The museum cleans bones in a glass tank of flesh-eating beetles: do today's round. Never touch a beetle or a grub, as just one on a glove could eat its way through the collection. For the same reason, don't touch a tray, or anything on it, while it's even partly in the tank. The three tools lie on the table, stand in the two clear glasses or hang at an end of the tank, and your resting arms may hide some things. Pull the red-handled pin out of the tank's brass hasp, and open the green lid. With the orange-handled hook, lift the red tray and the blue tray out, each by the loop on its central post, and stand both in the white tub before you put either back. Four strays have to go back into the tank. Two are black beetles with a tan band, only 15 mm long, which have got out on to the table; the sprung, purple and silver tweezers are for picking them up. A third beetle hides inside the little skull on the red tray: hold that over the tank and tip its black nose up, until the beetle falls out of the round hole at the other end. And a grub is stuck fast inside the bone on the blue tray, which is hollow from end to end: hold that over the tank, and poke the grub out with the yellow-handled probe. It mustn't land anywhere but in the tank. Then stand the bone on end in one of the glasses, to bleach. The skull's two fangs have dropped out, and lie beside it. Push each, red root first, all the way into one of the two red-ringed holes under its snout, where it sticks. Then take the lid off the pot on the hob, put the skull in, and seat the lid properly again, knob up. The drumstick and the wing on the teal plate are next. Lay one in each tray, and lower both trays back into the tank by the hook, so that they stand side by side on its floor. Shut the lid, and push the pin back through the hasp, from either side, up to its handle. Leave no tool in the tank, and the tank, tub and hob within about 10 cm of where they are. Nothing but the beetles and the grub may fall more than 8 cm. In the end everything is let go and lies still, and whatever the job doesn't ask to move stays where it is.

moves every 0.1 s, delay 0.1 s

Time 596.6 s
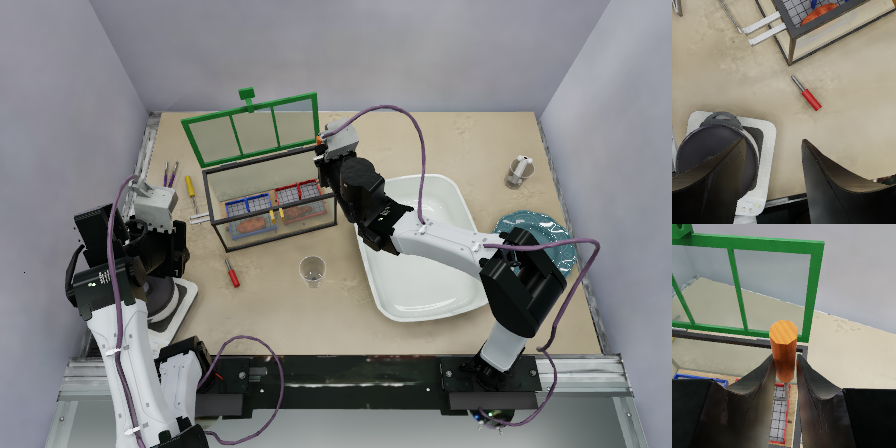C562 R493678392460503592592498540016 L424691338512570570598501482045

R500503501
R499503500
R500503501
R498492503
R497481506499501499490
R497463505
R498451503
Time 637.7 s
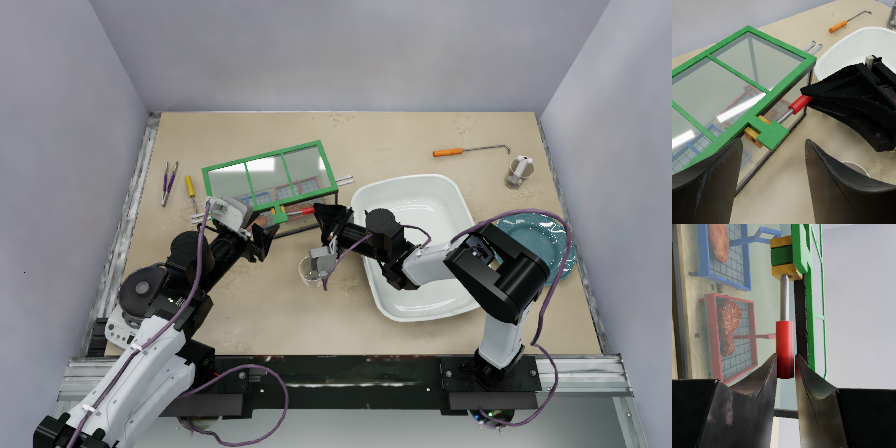C562 R488710371411515542497404527013 L466691357554511583584499445050

R500499510500503500490 L499493502
R500499510500503500490 L499494502
R500500509 L499494502
R501502508 L499494502
R501502507 L499494502
R501502507 L499494502
R501502507 L499494502
R501502507 L499495502
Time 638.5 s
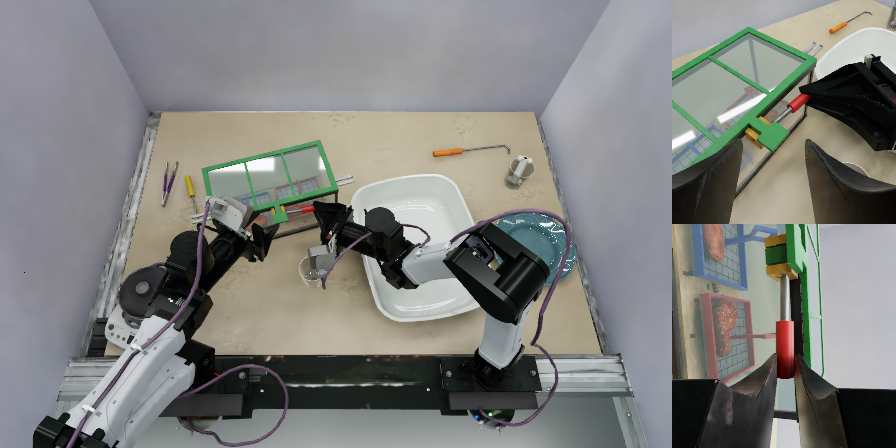C562 R488709372411514543497404526013 L466691357554510583584499446050

R501502507 L499496501
R501502506
R501501504
R501501503
R501501502
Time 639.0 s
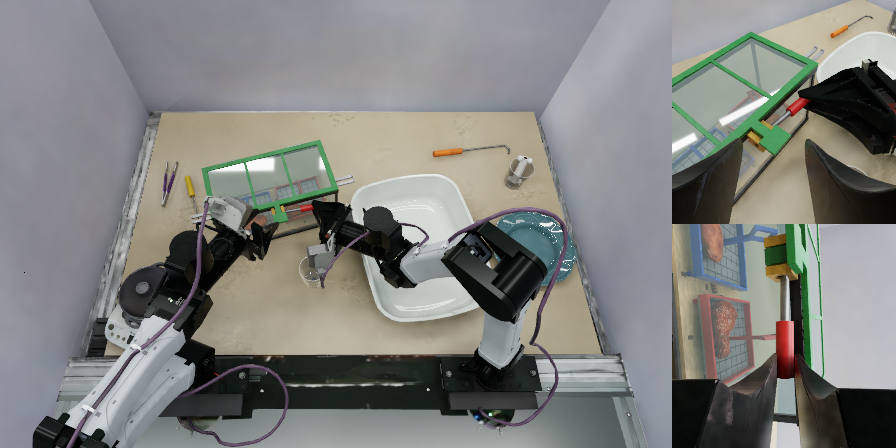C562 R487709372411514543497404526013 L466690357554509584584500446050

R501501502
R502501502
R502501502
R501501502
R501501502
R501501502
R502501502
R502501502
R495502498
R489504496499501498490
R490502497
R493500499500501499490
R495500499
R496500498
R495500498
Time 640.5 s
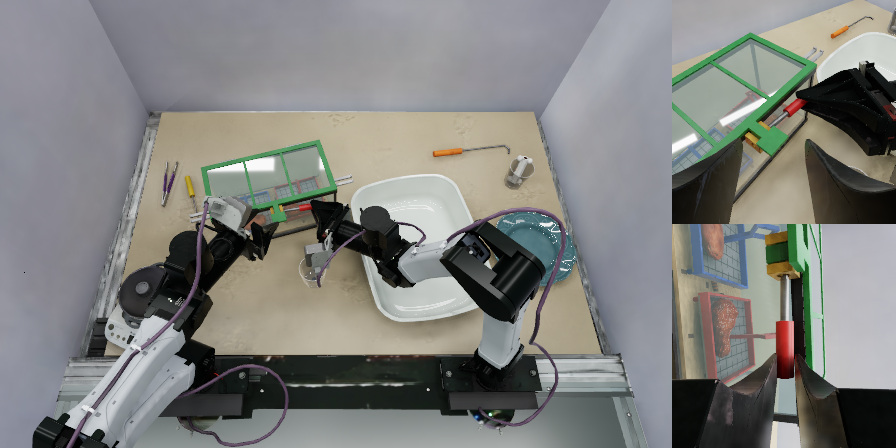C562 R486710373412515545497404527013 L466690357554509584584500446050

R495500498
R496500498
R496500498
R496500498
R496500498
R496500498
R496500498
R496500499
R496500499
R497500499
R498500498
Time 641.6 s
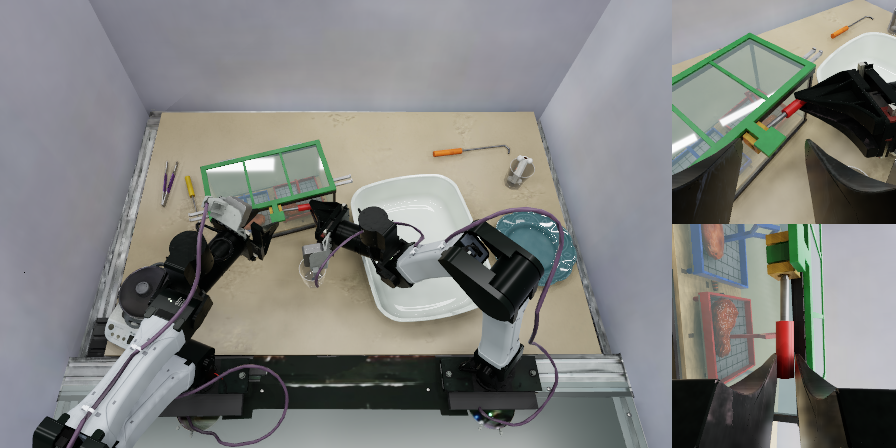C562 R486710373412515546497404526013 L466690357554509584584500446050

R499500498
R499500498
R499500498
R499500498
R499500498
R499500498
R499500498
R499500498
hold
R497500497
R496500496
R493500493500498500490
R492500491500497500490
R492499491500496500490
R493500492500496500490
